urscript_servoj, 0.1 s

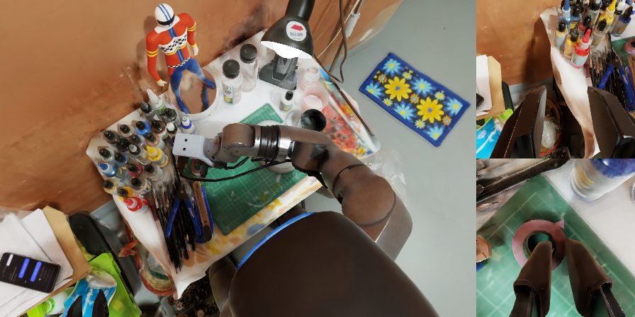R joints -55 -21 42 10 49 71 -8, 301 -11 26, 33 33 -89, 71 -70 0, 11. L joints 18 38 71 -47 -19 74 -77, 164 278 214, 76 -31 -58, -34 -94 5, 31. Camera 98 25 739, 20 -15 -97, -60 -80 0
servoj([-0.9585, -0.3695, 0.7374, 0.1760, 0.8560, 1.2381, -0.1393]) # right
rq_move(219) # right
servoj([0.3179, 0.6617, 1.2382, -0.8234, -0.3255, 1.2840, -1.3394]) # left
rq_move(157) # left

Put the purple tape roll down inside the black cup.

servoj([-0.8651, -0.4676, 0.6597, -0.0538, 0.8894, 1.2237, -0.1671]) # right
rq_move(255) # right
servoj([0.3035, 0.5347, 1.1176, -1.0186, -0.3222, 1.3006, -1.1882]) # left
